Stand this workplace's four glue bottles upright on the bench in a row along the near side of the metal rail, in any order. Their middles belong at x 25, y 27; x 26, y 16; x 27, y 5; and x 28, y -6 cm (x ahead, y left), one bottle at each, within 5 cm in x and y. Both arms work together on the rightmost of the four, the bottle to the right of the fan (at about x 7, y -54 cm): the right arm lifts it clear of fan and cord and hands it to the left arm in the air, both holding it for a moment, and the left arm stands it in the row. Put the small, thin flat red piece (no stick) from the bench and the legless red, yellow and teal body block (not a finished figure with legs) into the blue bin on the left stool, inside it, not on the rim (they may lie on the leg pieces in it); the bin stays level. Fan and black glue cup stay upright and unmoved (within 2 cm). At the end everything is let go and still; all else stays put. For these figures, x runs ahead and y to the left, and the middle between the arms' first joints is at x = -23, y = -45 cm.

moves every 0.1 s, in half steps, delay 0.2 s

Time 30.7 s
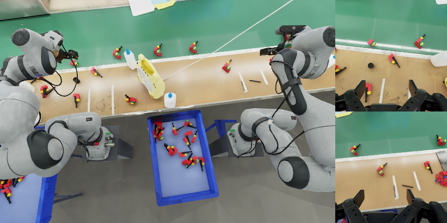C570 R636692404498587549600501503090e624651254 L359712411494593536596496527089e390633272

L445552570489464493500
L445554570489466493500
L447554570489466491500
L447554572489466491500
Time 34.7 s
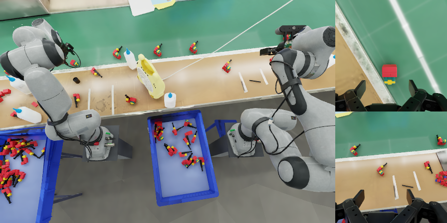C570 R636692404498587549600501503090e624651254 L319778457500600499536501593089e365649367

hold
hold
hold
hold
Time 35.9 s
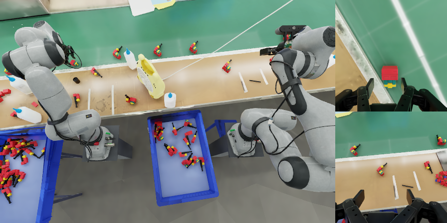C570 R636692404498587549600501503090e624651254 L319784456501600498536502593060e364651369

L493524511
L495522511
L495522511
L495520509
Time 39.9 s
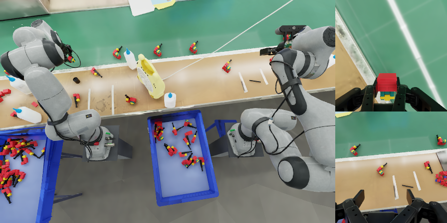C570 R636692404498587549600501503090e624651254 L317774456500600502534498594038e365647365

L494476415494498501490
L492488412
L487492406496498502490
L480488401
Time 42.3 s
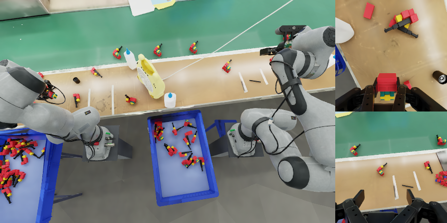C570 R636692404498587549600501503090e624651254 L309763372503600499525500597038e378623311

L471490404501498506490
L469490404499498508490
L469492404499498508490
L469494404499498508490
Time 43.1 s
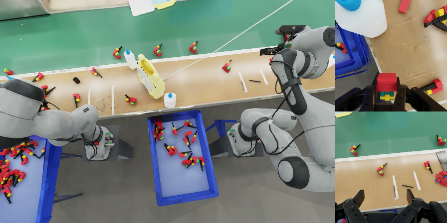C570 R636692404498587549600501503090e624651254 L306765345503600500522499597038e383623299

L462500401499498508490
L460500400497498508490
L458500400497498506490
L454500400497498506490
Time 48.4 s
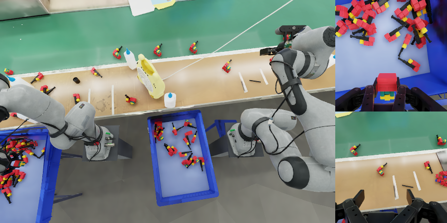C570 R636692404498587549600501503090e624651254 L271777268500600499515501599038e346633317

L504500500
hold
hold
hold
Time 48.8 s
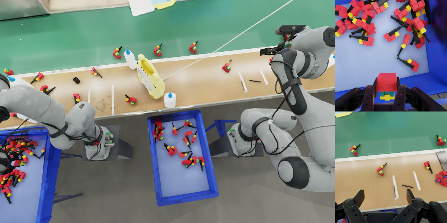C570 R636692404498587549600501503090e624651254 L272777269500600500515500599038e347633316

hold
L501520492
L503538488
L504562480
L504582470
L505600462494500497490
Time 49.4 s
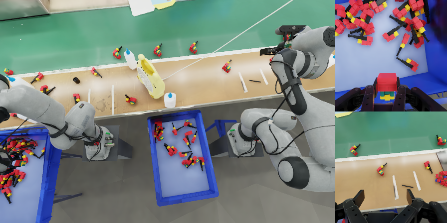C570 R636692404498587549600501503090e624651254 L272779269499600503515497599038e345634316

L503610460492500497490
L501612458490500497490
L495612459492500497490
L493612461493500495490
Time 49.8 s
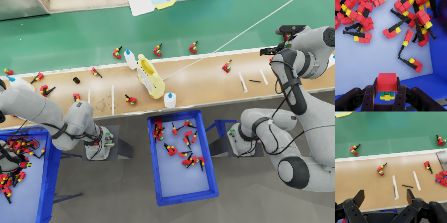C570 R636692404498587549600501503090e624651254 L275790266498600503515497599038e338639314

L492612465495502495490
L491588471494502497490
L493586477494500497490
L492580481
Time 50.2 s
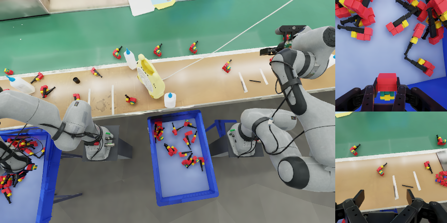C570 R636692404498587549600501503090e624651254 L275802262499600502516498599038e329646312

L494578485
L495566487
L495564487
L495560489
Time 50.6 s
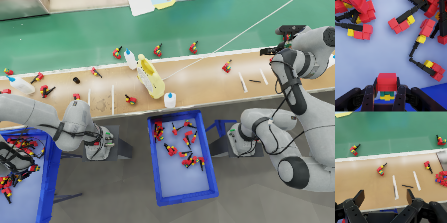C570 R636692404498587549600501503090e624651254 L275809261499600501515499599038e324651310

L497558490
L499556492
L499554492
L499554492
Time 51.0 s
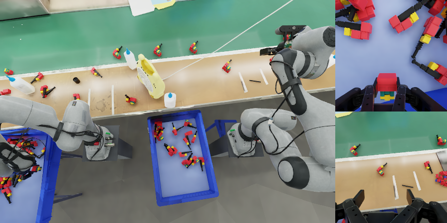C570 R636692404498587549600501503090e624651254 L275813261499600501515499599038e322654309

L499552492
L501550492
L501546492
L501540494
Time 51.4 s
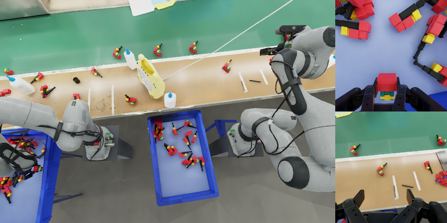C570 R636692404498587549600501503090e624651254 L274816261499600501515499599038e320656308

L501536494
L501534494
L503534494
L503534494
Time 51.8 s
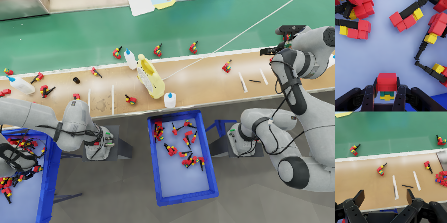C570 R636692404498587549600501503090e624651254 L274816260500600501515499599038e319658308

L503532494
L500524496
L498512498
hold
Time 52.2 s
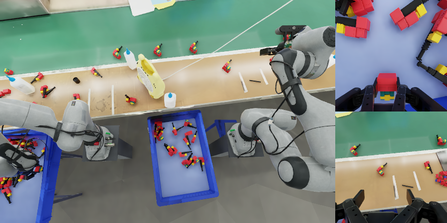C570 R636692404498587549600501503090e624651254 L275820260500600500515500599038e318660308

L498494500
L500490502
L502492502
L504492502
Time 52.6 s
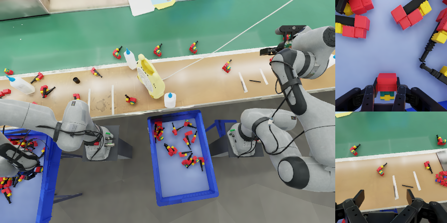C570 R636692404498587549600501503090e624651254 L274822260501600499515501599038e317662308

L504492502
L504492502
L504492502
L504492502
L504492502
L506494503
L508496503
L506498503
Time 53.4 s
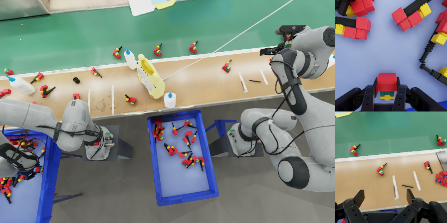C570 R636692404498587549600501503090e624651254 L274821260500600500515500599038e317661308

L504500502
hold
hold
hold
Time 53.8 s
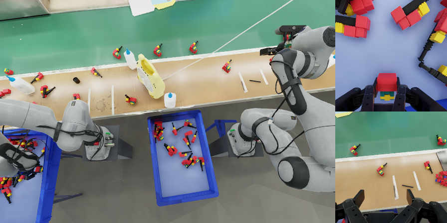C570 R636692404498587549600501503090e624651254 L275820260500600500515500599038e317660308

L500500500500502500540
L500500500500502500540
L500500500500500500540
L500498500500500500540
L500466502500500500532
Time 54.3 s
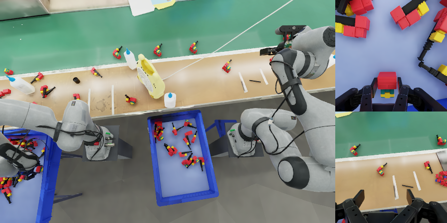C570 R636692404498587549600501503090e624651254 L275820260500600500516500599057e318660308

L500436504500502500520
L501396522500510500508
L505370545500520498500
L507360573500528496500
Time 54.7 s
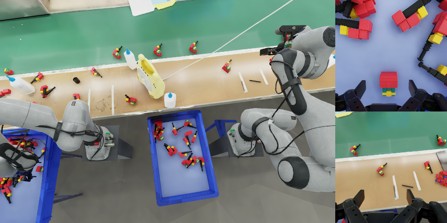C570 R636692404498587549600501503090e624651254 L273815259499600499517501598089e321656310

L511360592500532496500
L514364598500536496500
L514368598500536498500
L513372596500536498500
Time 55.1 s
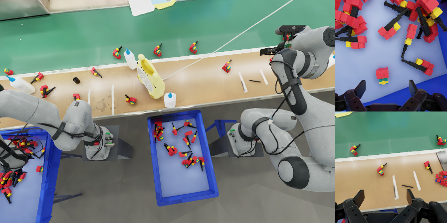C570 R636692404498587549600501503090e624651254 L272795270499600500534501594089e334642315

L511376594500536498500
L507380593500536500500
L503384591500534500500
L501388591502534502500
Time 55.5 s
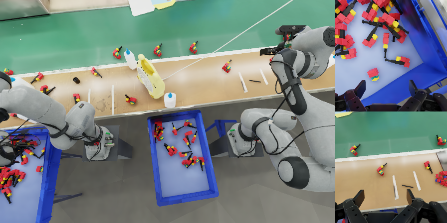C570 R636692404498587549600501503090e624651254 L274777284501600499553500585089e352631315

L499390589502532502500
L496392584500532504500
L494392582498532504500
L492392584498532504500
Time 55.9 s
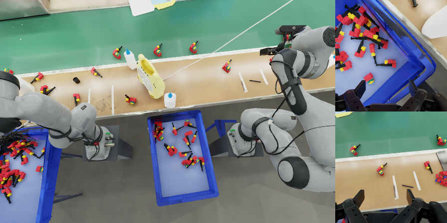C570 R636692404498587549600501503090e624651254 L274763299502600501568498573089e367625307

L490390583498530504500
L484394581496530503500
L481398576493530505500
L479416574491528505500
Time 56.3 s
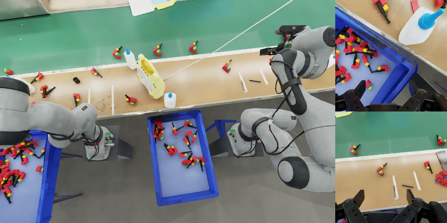C570 R636692404498587549600501503090e624651254 L276749314502600504580496559089e378624300

L477432574491528505500
L477454572490528503500
L477470572490528503500
L476484568490526503500
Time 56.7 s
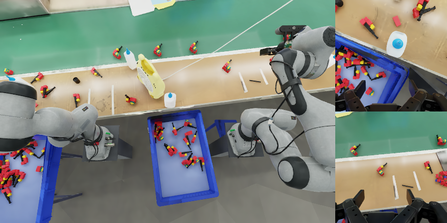C570 R636692404498587549600501503090e624651254 L276740328501600504589497546089e381624298

L475494559492522503500
L472502549492516503500
L468502530492510501500
L462504528492506503500
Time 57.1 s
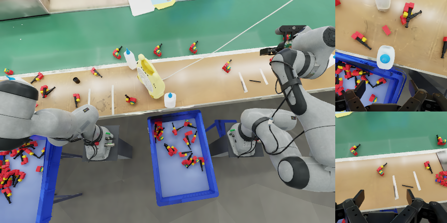C570 R636692404498587549600501503090e624651254 L277739338501600503594498534089e380624299

L461504525494506503500
L462506530494504503500
L462506530496504503500
L462506528496504503500
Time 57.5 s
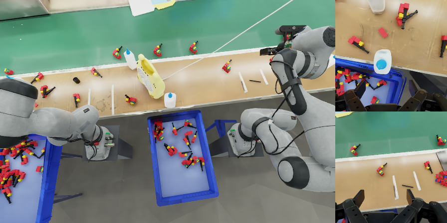C570 R636692404498587549600501503090e624651254 L277740341501600502596498529089e379624301

L460504527496504503500
L461504525496502503500
L461502525
L461502520
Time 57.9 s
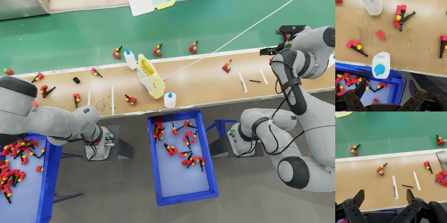C570 R636692404498587549600501503090e624651254 L277741344501600502597498526089e378623302

L464500516
L464498512
L465498510
L465498510
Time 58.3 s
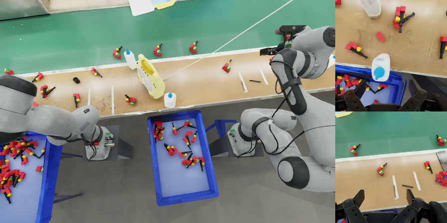C570 R636692404498587549600501503090e624651254 L277741345502600501597498525089e377623304

L465498510
L469500508
L477502507
L487504505
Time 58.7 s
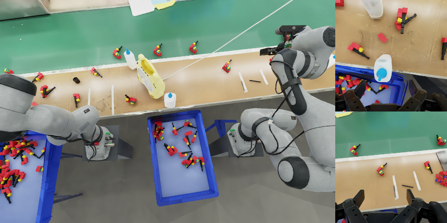C570 R636692404498587549600501503090e624651254 L274740346500600501597500526089e376624305

L496502502
hold
L504496497
L506496497
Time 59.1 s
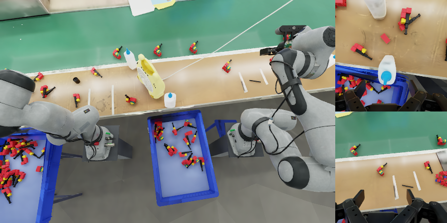C570 R636692404498587549600501503090e624651254 L272742347500600499597500526089e373624308

L506496497
L506496497
L506496497
L506496497
L506496497
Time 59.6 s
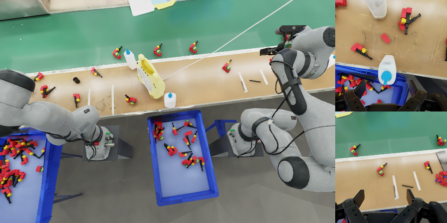C570 R636692404498587549600501503090e624651254 L272742347500600499596500527089e373624308

L506496497
L506498497
L506500497
L504502497
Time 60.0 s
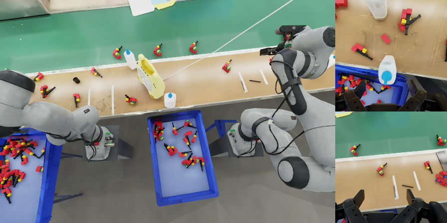C570 R636692404498587549600501503090e624651254 L272741347500600500596500527089e374624308

hold
hold
hold
hold
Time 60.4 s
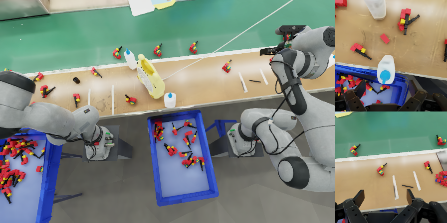C570 R636692404498587549600501503090e624651254 L273741347500600500596500527089e374624307

hold
L494516497498500500463
L492530497498498500463
L492534497498496500463
L488538497498494500479
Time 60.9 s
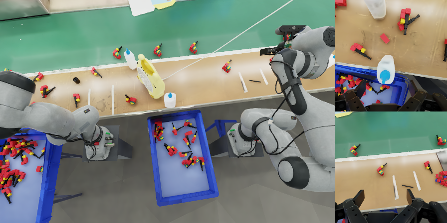C570 R636692404498587549600501503090e624651254 L273741347500600500596500527074e374624307

L486540498498494500494
L484538500498494500500
L484538500498494500500
L484536500498494500500
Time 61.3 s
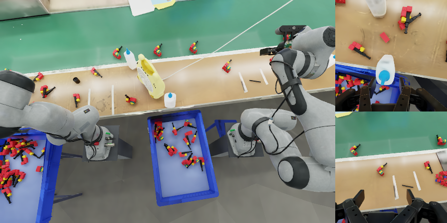C570 R636692404498587549600501503090e624651254 L273745346500600500596500529052e373624308

L484534500498494500500
L484534500498494500500
L486528500
L486524500
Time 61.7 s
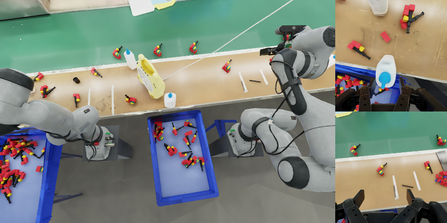C570 R636692404498587549600501503090e624651254 L273748346500600500595500531052e372624310

L488518503
L488516503
L488514503
L488514503
